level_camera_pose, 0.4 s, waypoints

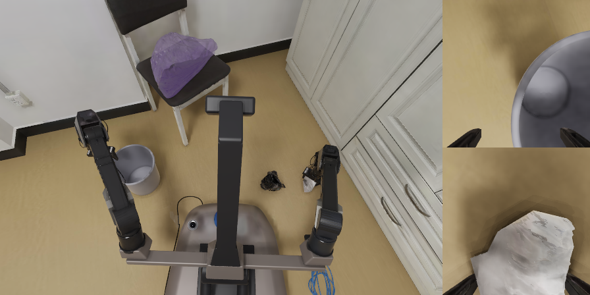R 524 1333 520, 1 100 1, 80 0 -60, 73. L -556 1075 534, 6 100 0, 100 -6 -3, 75. Camera 1347, 0 87 49, 100 0 0
R631833380501600501580500440073 L361769384506600500600494497075

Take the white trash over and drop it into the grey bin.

R618794381489599501595511471033
